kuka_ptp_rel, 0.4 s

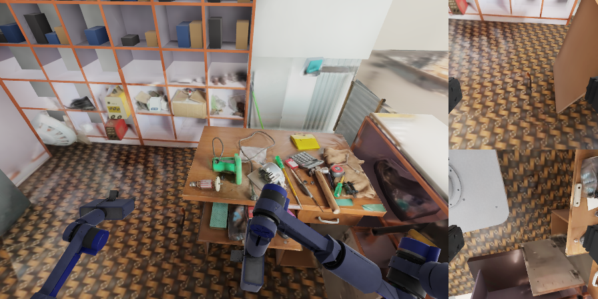R joints -55 88 32 -103 25 114 -15, 314 -75 130, 16 0 -99, 97 -16 16, 82. L joints 74 90 -78 -83 10 45 -17, 588 410 79, 82 -2 -57, -1 -100 1, 82. Base. Head 0 39. Camera 44 1 788, 77 0 -63, 0 -100 0

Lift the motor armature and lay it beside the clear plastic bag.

SET_base({forward 18.9, left 7.6, turn_left 0.12})
